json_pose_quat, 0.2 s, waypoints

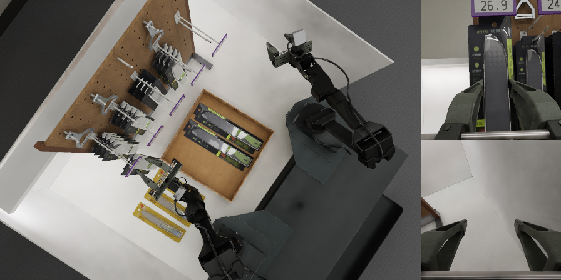R 288 -433 272, 75 -35 -56, -48 -87 -9, 68. L 408 204 369, 91 -2 42, -1 -100 -1, 38. Camera 251 54 1436, 3 -4 -100, -82 -57 0
{"right": {"position": [0.288, -0.433, 0.272], "rotation": [0.077, 0.850, -0.239, 0.462], "gripper": 0.068}, "left": {"position": [0.408, 0.204, 0.369], "rotation": [0.002, 0.540, -0.009, 0.841], "gripper": 0.038}}

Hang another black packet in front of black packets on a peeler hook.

{"right": {"rotation": [0.076, 0.850, -0.239, 0.463], "gripper": 0.069}, "left": {"position": [0.412, 0.205, 0.367], "rotation": [-0.006, 0.541, -0.008, 0.841], "gripper": 0.000}}
